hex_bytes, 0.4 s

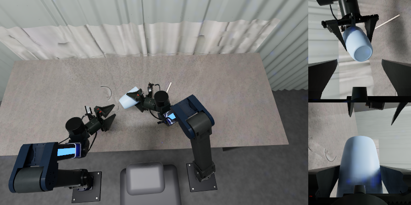R -122 793 335, -92 19 35, -16 -98 13, 72. L -197 770 259, 66 25 71, -12 96 -23, 84. Camera 994, 0 93 37, 100 0 0

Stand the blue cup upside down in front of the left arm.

8428407EB7677EE9975648258058698718986BE000
